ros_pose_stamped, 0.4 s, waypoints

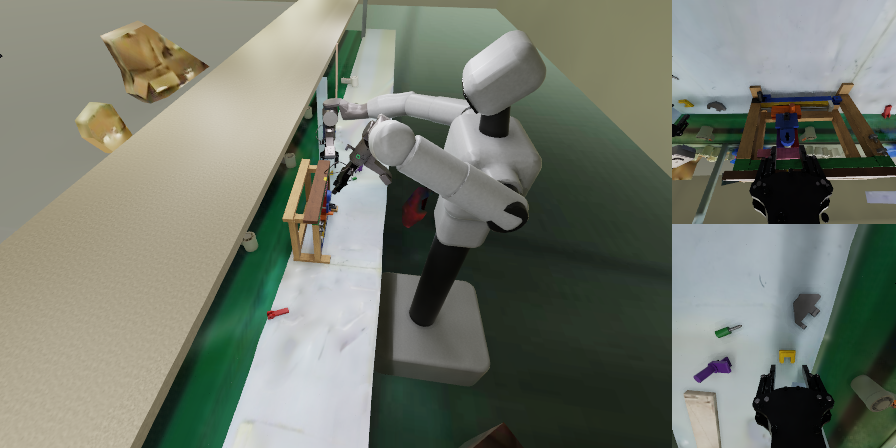R 521 -444 46, 1 0 -100, 99 16 1, 48. L 435 -83 202, 51 1 -86, -4 100 -1, 41. Camera 303 798 906, 10 -70 -71, -99 -15 0
right_pose: {position: {x: 0.5211, y: -0.4437, z: 0.0456}, orientation: {x: 0.650, y: 0.760, z: 0.003, w: 0.004}}
right_gripper: {position: 0.0483}
left_pose: {position: {x: 0.4351, y: -0.0831, z: 0.2018}, orientation: {x: -0.022, y: 0.965, z: 0.002, w: 0.262}}
left_gripper: {position: 0.0412}

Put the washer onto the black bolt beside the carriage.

right_pose: {position: {x: 0.5194, y: -0.4430, z: 0.0118}, orientation: {x: 0.648, y: 0.762, z: -0.001, w: 0.002}}
right_gripper: {position: 0.0476}
left_pose: {position: {x: 0.4351, y: -0.0830, z: 0.2018}, orientation: {x: -0.022, y: 0.965, z: 0.002, w: 0.262}}
left_gripper: {position: 0.0415}
